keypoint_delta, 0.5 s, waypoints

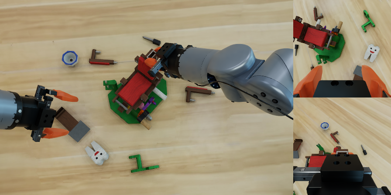R 13 548 271, -53 71 47, 65 -2 76, 26. L -167 536 127, 53 84 13, -30 33 -89, 65. Camera 756, 0 95 30, 100 0 0

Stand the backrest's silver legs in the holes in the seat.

R500502502507500509493500491 L500499501500501494503499502
